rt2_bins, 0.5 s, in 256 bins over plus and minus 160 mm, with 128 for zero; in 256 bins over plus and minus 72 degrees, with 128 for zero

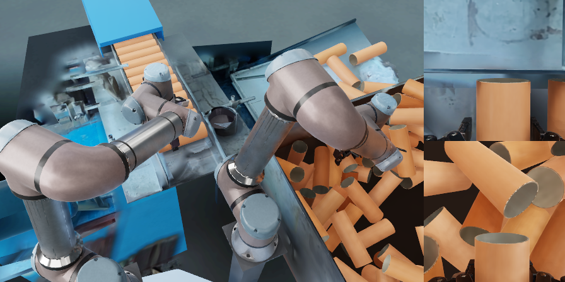R 138 -674 173, -4 17 -98, 11 98 17, 57. L 407 -97 269, -17 0 -98, 98 0 -17, 69. Camera -317 56 1390, 50 -21 -84, -39 -92 0

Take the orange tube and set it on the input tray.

0 128 127 152 129 128 128 204 140 125 191 126 131 134 42
